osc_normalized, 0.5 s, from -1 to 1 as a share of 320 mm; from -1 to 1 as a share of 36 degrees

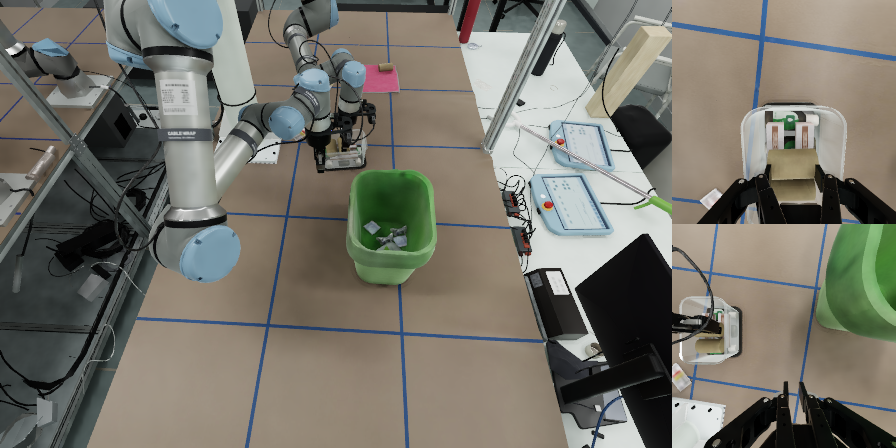R 327 -343 205, 0 0 -100, 14 -99 0, 20. L 392 -95 78, -11 -2 -99, 14 -99 0, 61. Camera 425 -1125 1021, -4 57 -82, 100 5 -1

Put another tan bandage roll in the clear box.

[0.000, 0.000, 0.000, 0.000, 0.000, 0.000, 0.54, 0.000, 0.001, 0.001, -0.003, -0.001, -0.013, -0.77]
